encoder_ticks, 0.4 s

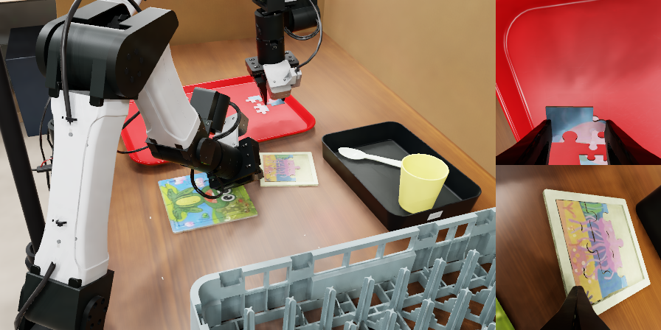R joints 52 117 51 24 22 -29, 334 85 18, 71 33 -63, 70 -45 56, 0. L joints 7 124 97 -58 -1 98, 434 295 60, 9 2 -100, -100 3 -9, 38. Camera 101 -631 570, 23 78 -58, 96 -28 0
2637,3376,2633,2324,2302,1719,0,2127,3454,3157,1384,2037,3162,38

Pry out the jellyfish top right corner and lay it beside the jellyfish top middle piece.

2639,3385,2647,2301,2305,1722,0,2131,3498,3138,1388,2041,3158,33
